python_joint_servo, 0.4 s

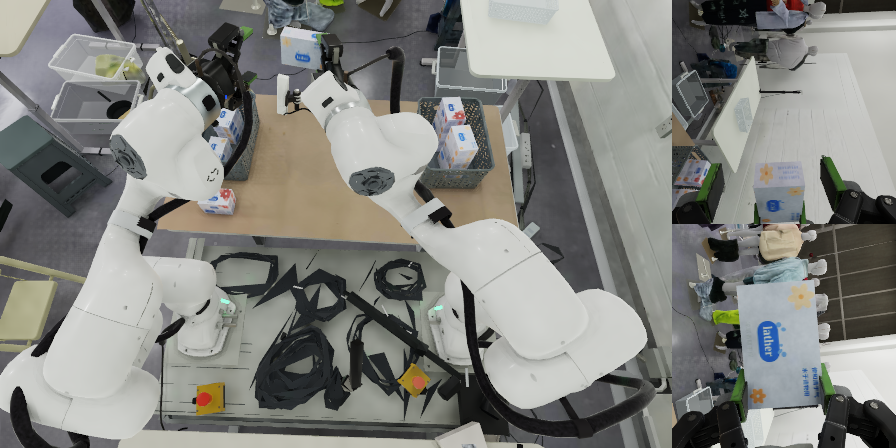R joints 0 -40 40 -126 -48 166 -7, 392 28 561, 95 29 -11, 15 -9 98, 55. L joints -2 -62 -26 -145 -43 164 -68, 381 169 567, 91 -37 -20, 17 -9 98, 81. Camera -221 -24 1069, 42 2 -91, 4 -100 0
right.servo_j([-0.007, -0.694, 0.695, -2.198, -0.845, 2.891, -0.123])
right.gripper.move(0.055)
left.servo_j([-0.030, -1.075, -0.461, -2.530, -0.759, 2.856, -1.184])
left.gripper.move(0.081)

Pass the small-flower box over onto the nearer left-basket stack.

right.servo_j([-0.026, -0.694, 0.713, -2.183, -0.844, 2.887, -0.118])
right.gripper.move(0.015)
left.servo_j([0.021, -0.950, -0.591, -2.442, -0.779, 2.973, -1.228])
left.gripper.move(0.082)
